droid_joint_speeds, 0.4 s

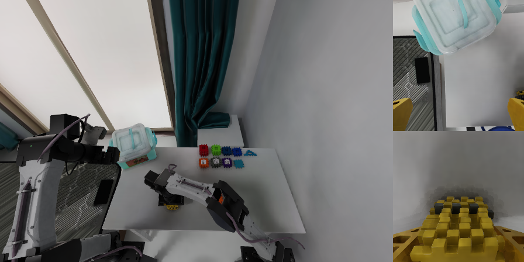R joints 64 136 114 -68 0 60, 201 104 31, 0 0 -100, 7 -100 0, 59. L joints 12 76 98 -84 6 12, 274 352 320, 49 0 -87, -2 -100 -2, 94. Camera -56 -26 840, 67 3 -75, 4 -100 -1

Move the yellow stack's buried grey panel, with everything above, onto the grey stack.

[-0.05, -0.17, -0.03, -0.05, 0.00, 0.09, 0.58, 0.00, 0.00, 0.00, 0.00, 0.00, 0.00, 0.00]
